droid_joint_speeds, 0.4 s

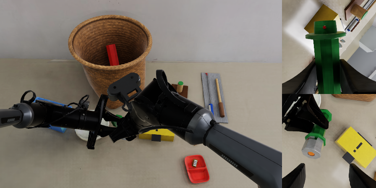R joints 49 102 -83 -7 55 11, 307 -10 198, 35 17 -92, 60 -79 8, 53. L joints -11 116 -60 -85 56 11, 362 46 100, 16 -85 -49, 66 -28 70, 26. Camera -15 -27 723, 63 1 -78, 2 -100 0

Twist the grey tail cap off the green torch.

[0.02, 0.09, -0.02, -0.04, -0.03, 0.02, 0.46, -0.17, -0.05, -0.08, 0.10, -0.22, -0.40, 1.00]
